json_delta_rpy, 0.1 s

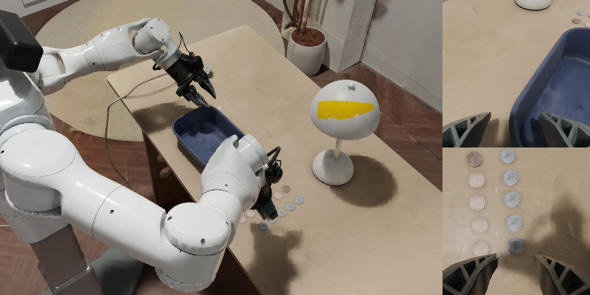R 448 -265 64, 29 -1 -96, -3 -100 0, 40. L 554 140 85, 37 -60 -71, -83 -56 4, 44. Camera -43 -792 1086, 38 55 -74, 82 -57 0

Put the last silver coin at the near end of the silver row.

{"right": {"position": {"x": -0.3, "y": 2.2, "z": 9.7}, "rotation": {"roll": 0.4, "pitch": -2.4, "yaw": 2.1}}, "left": {"position": {"x": -4.8, "y": 7.8, "z": 8.0}, "grip": 0.53}}
